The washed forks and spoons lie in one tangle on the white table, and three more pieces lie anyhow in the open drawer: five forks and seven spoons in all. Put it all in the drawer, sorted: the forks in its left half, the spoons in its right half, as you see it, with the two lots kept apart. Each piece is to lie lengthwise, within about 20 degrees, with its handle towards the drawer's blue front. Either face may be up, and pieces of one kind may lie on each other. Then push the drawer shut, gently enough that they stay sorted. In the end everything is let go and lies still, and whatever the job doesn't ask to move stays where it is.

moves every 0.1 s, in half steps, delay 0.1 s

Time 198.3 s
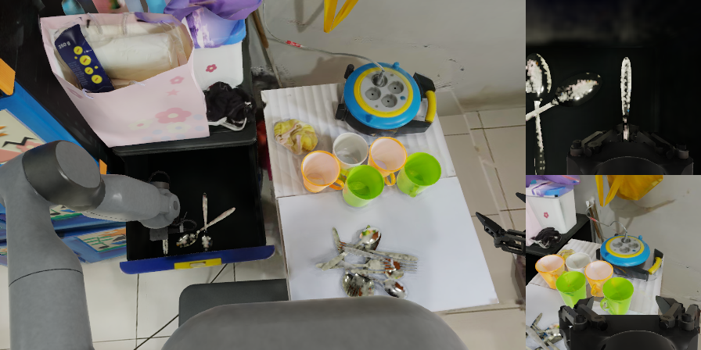C569 R609688313468559574591499541090e608653169 L428807332487599508401488489007e417648309

L500500500500500500514
L500500500500500500510
L500500500500500500507
hold
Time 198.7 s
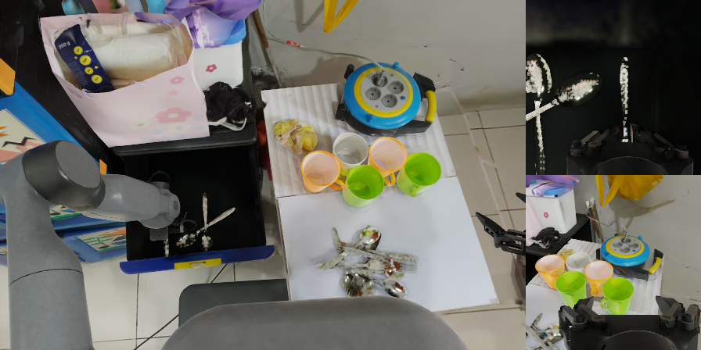C569 R609688313468559574591499541090e608653169 L428807332487599508401488489016e417647309

hold
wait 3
L506456496
L512412493
L506436498506462498500
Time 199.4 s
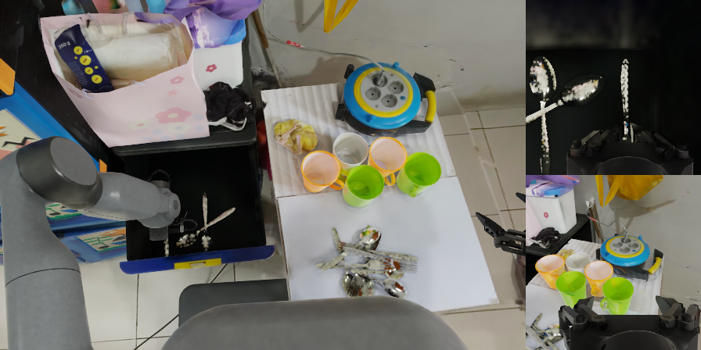C569 R609688313468559574591499541090e608653169 L429797332486599509402488483016e414644308

L502482494510424494500
L500504490510414492500
L502502496512414491500
L502500502512414491500
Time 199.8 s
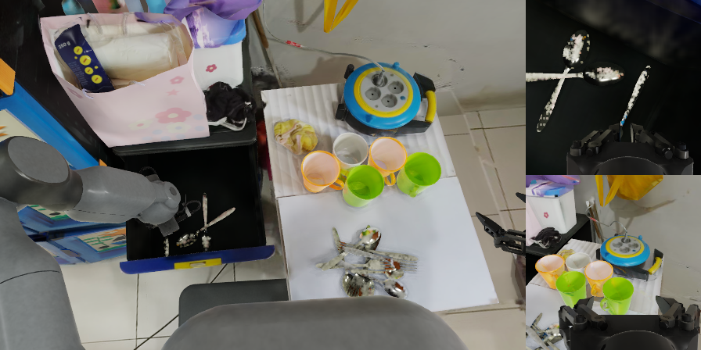C569 R609688313468559574591499541090e608653169 L430796331487599509425496434016e406643305

L500502500512414491500
L498502500512412493500
L500502498512412491500e469530475
L528502501510436490500e490520490
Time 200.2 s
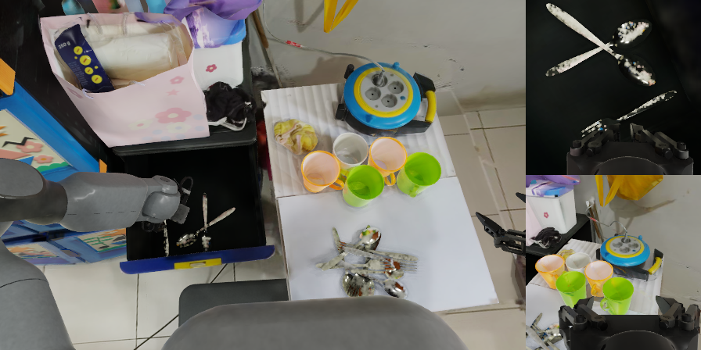C569 R609688313468559574591499541090e608653169 L431796331488599509487507401016e398651299

L548502502508460490500
L564502499505464488500
L564502495505462486500e525500517
L564502499505466488500
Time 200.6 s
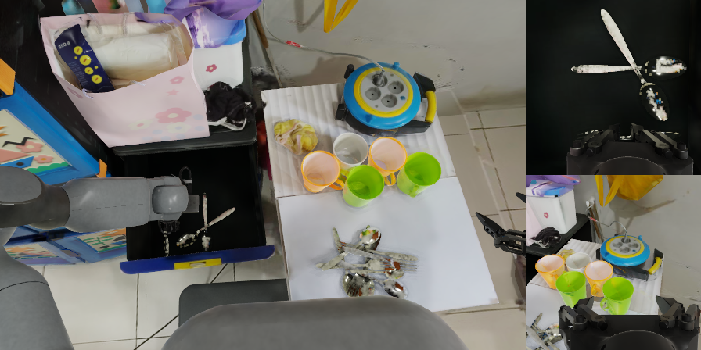C569 R609688313468559574591499541090e608653169 L443796332494599511514511402016e398653299

L558502497504468490500
L534502494502480492500
L532502497502484494500
L536502496502476492500e519498511
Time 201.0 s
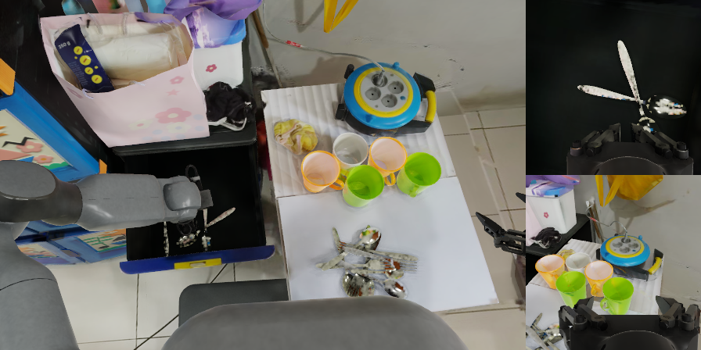C569 R609688313468559574591499541090e608653169 L452796332498599512532512406016e402654301

L540502496502478492500e523496513
L516500499502490498500
L512502497500492496500
L518504495500488496500e521490513
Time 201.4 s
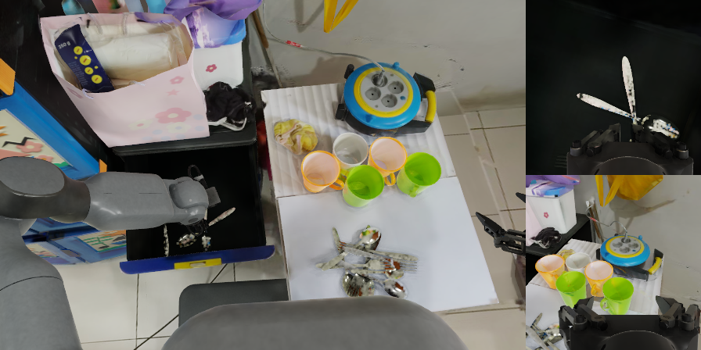C569 R609688313468559574591499541090e608653169 L458796331501599513543512410016e405653303

L518502497500488496500e529484517
L510500502500494498500
L504502502500492498500
L506504500500492498500e525484513
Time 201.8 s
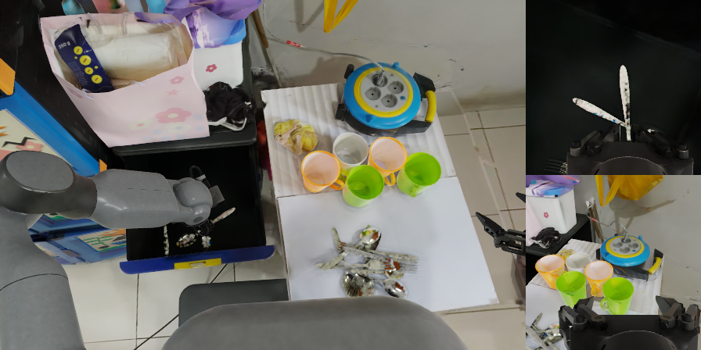C569 R609688313468559574591499541090e608653169 L462796331503599513549510414016e409651305

L508502500500494498500e533478519
L502500504502496500500
L502502502502494500500
L500502498e518488509
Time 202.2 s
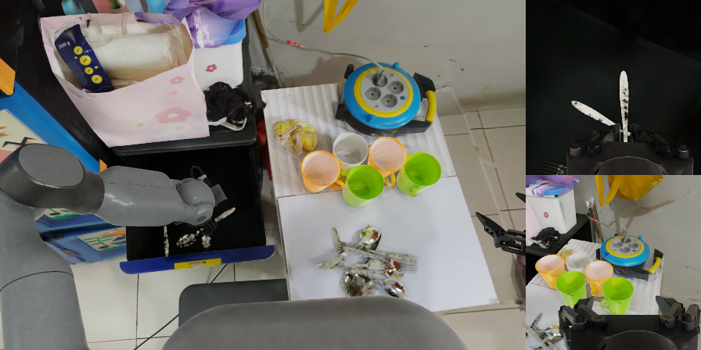C569 R609688313468559574591499541090e608653169 L464796331504599514554510416016e412649307

L500502496e518486509
L496500498
L496502496
L496502498
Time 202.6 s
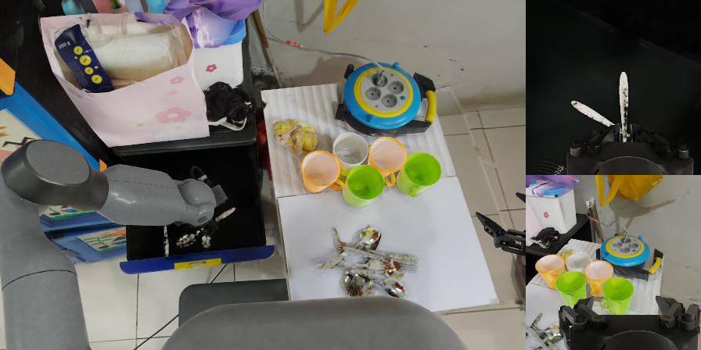C569 R609688313468559574591499541090e608653169 L464796331504599514554510416016e414648308

L496502498
L496502498
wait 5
L500520502
L500536504
